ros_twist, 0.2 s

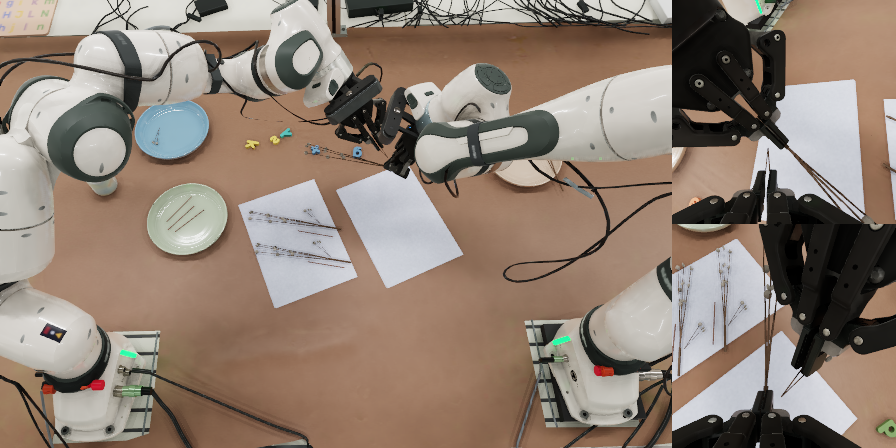R 381 -111 186, 12 40 -91, 95 -31 0, 3. L 427 -84 206, -38 -51 -77, -48 82 -31, 7. Camera -238 22 1154, 44 -1 -90, -3 -100 -1

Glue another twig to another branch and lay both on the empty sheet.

right_twist: {linear: {x: -0.001, y: -0.153, z: -0.186}, angular: {x: 0.02, y: 0.00, z: 0.29}}
right_gripper: {position: 0.000}
left_twist: {linear: {x: -0.006, y: -0.150, z: -0.186}, angular: {x: 0.00, y: 0.08, z: 0.45}}
left_gripper: {position: 0.000}
